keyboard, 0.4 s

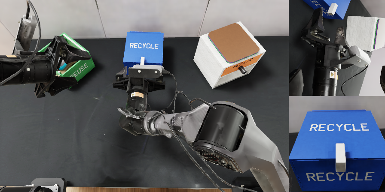R -32 606 397, 5 34 94, 100 -1 -6, 98. L -176 426 288, 62 65 44, 55 -76 35, 78. Camera 718, -3 90 44, 100 3 0

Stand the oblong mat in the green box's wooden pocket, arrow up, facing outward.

R> d34 r21 s11 k8 q12 l2
